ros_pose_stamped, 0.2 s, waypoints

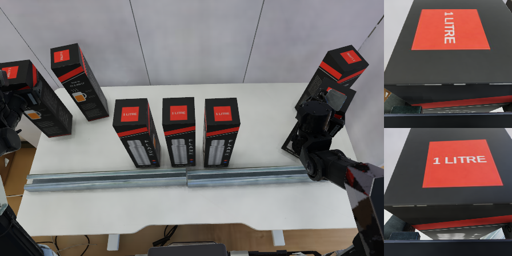R 418 -390 278, 76 -60 -27, -62 -79 2, 87. L 535 490 274, 95 13 -28, 14 -99 0, 84. Camera 21 -11 891, 49 0 -87, -3 -100 -1
right_pose: {position: {x: 0.4184, y: -0.3904, z: 0.2777}, orientation: {x: 0.756, y: -0.255, z: 0.568, w: 0.202}}
right_gripper: {position: 0.0870}
left_pose: {position: {x: 0.5349, y: 0.4899, z: 0.2737}, orientation: {x: -0.798, y: -0.055, z: -0.598, w: 0.041}}
left_gripper: {position: 0.0841}

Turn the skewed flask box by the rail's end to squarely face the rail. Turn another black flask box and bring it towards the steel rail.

right_pose: {position: {x: 0.4161, y: -0.3676, z: 0.2770}, orientation: {x: 0.771, y: -0.205, z: 0.580, w: 0.164}}
right_gripper: {position: 0.0799}
left_pose: {position: {x: 0.5214, y: 0.4858, z: 0.2775}, orientation: {x: -0.789, y: -0.117, z: -0.597, w: 0.088}}
left_gripper: {position: 0.0772}
